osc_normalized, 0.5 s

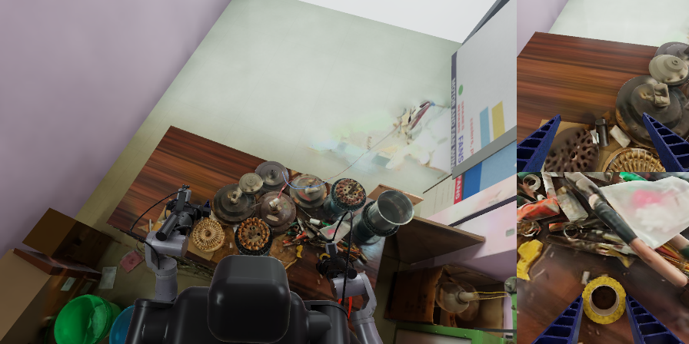R 248 -343 19, 49 8 -87, 17 -99 0, 51. L 439 220 210, 80 -11 -59, -15 -99 -1, 103. Camera 58 -32 1267, 44 0 -90, 3 -100 2

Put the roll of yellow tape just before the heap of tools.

[0.001, 0.002, -0.025, 0.000, 0.000, 0.000, 0.80, 0.000, 0.000, 0.000, 0.000, 0.000, 0.000, -1.00]
